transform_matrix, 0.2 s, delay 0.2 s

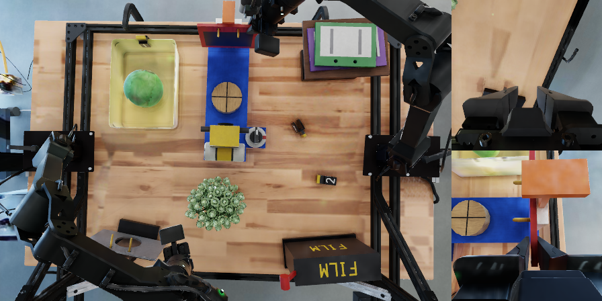R 302 -52 152, 0 44 -90, 100 -2 0, 7. L -277 115 108, -21 12 -97, -95 -26 17, 22. Camera -14 -5 737, 3 2 -100, 2 -100 -2
right matrix: 0.017 1.000 0.004 0.302 0.896 -0.017 0.443 -0.052 0.443 -0.004 -0.896 0.152; gripper: 0.007
left matrix: 0.229 -0.951 -0.209 -0.277 -0.958 -0.258 0.124 0.115 -0.172 0.172 -0.970 0.108; gripper: 0.022

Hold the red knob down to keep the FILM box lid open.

right matrix: 0.017 1.000 0.004 0.297 0.897 -0.017 0.443 -0.052 0.443 -0.004 -0.897 0.152; gripper: 0.000
left matrix: 0.371 -0.879 -0.299 -0.281 -0.911 -0.407 0.066 0.098 -0.180 0.247 -0.952 0.116
